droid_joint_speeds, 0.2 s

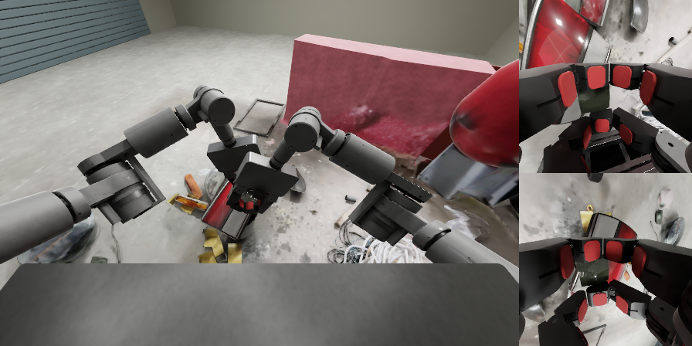R joints 162 -109 30 57 67 -87 69, 483 72 346, -4 42 -91, 4 91 41, 1. L joints -151 -109 145 -51 -46 87 -56, 594 22 339, 5 -26 -96, -5 -96 26, 0. Torso joints 56. Base. Camera 136 2 995, 64 0 -77, 0 -100 0

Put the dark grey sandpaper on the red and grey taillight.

[-0.01, 0.00, 0.00, 0.01, 0.00, 0.00, 0.00, 1.00, 0.00, 0.00, 0.00, 0.00, 0.00, 0.00, -0.01, 1.00, 0.000, 0.028, 0.043, -0.01]
